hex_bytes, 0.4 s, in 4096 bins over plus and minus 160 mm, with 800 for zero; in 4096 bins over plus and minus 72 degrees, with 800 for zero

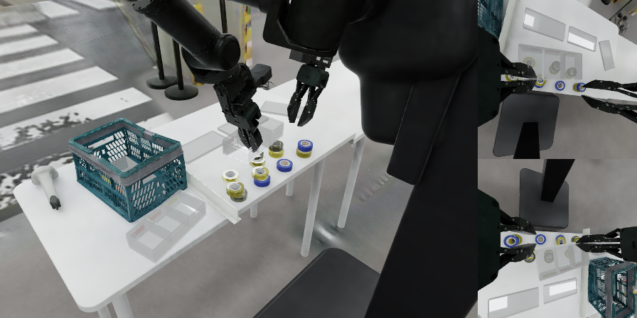R 186 542 976, -29 91 -28, -70 0 72, 26. L 43 561 857, 24 92 33, 80 1 -60, 2. Camera 709, 0 58 82, 100 0 0

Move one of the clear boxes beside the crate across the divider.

800800800800800800BD492B8D49ED7A78068CAFFF
